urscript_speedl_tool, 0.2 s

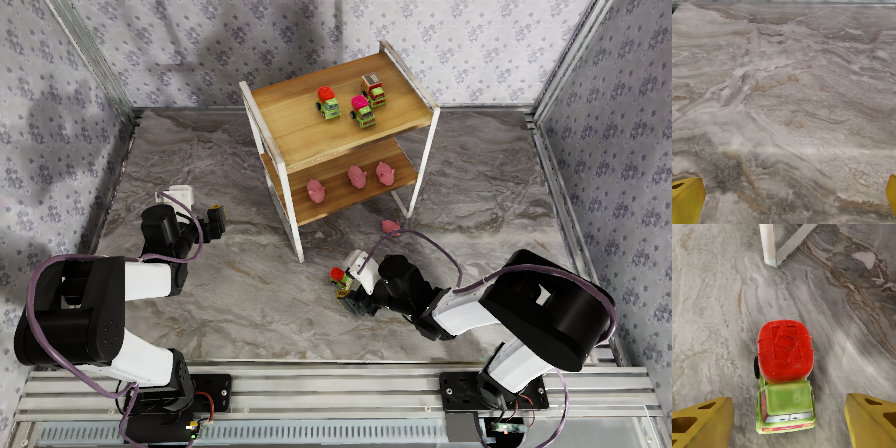R 26 832 334, -68 57 45, 56 1 83, 54. L -328 783 490, -3 45 89, 100 -2 4, 93. Camera 852, 0 86 50, 100 1 0

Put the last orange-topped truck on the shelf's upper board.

speedl(in_tool([-0.010, -0.001, 0.020, 0.00, 0.00, 0.00]), a=5) # right
rq_move(104) # right
speedl(in_tool([0.000, 0.000, 0.000, 0.00, 0.00, 0.00]), a=5) # left
rq_move(0) # left
